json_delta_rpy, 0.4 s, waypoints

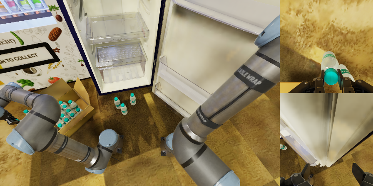R 151 -451 723, 48 1 -88, -1 -100 -2, 88. L 87 924 187, 0 0 -100, 61 79 0, 30. Camera -179 -5 1087, 52 4 -85, 5 -100 -1

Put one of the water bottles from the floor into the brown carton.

{"left": {"position": {"x": 42.9, "y": -54.6, "z": 169.6}, "rotation": {"roll": 0.1, "pitch": -0.1, "yaw": 0.0}, "grip": 0.23}}
